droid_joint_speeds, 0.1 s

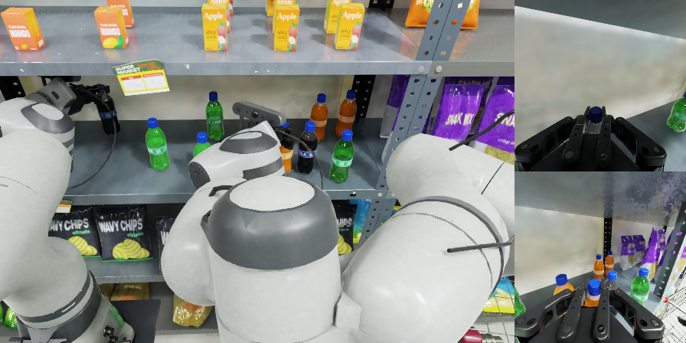R joints -48 -79 108 -146 -10 157 114, 472 -109 170, 79 -58 -18, -59 -81 0, 26. L joints -89 -92 111 -127 26 196 74, 691 424 168, 90 -40 -19, -41 -91 0, 27. Camera -328 13 690, 76 -5 -64, -5 -100 2

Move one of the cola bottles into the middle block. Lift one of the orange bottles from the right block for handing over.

[0.18, 0.03, -0.10, -0.11, -0.06, 0.10, -0.04, 1.00, 0.09, -0.08, -0.11, -0.01, 0.09, -0.58, 0.08, 1.00]
